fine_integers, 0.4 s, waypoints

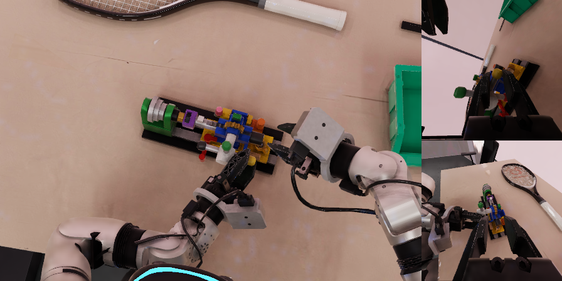R 317 -71 190, 29 80 -52, 95 -32 3, 27. L 298 -37 97, 90 -42 -16, -33 -39 -86, 20. Camera 81 -19 936, 27 6 -96, 22 -98 0
31745,-7107,19033,-18982,-13806,-10851,2737,29814,-3682,9694,-15596,14443,-17309,2042

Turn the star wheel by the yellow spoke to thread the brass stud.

31742,-7117,19004,-18974,-13930,-10801,2818,29903,-3385,11842,-16635,12645,-19739,1950
